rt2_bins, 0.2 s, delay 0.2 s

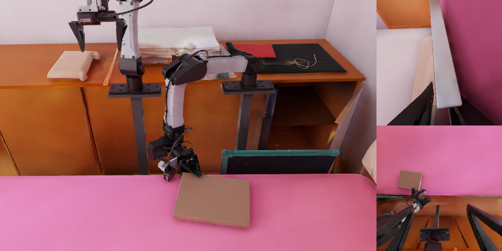R 274 -273 504, 46 1 -89, -1 -100 -1, 98. L 330 0 38, 86 50 -12, -12 -3 -99, 27. Camera 1131 -75 855, -80 4 -59, 5 100 0

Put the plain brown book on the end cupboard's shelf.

0 128 128 128 128 128 128 0 128 128 128 128 128 128 255
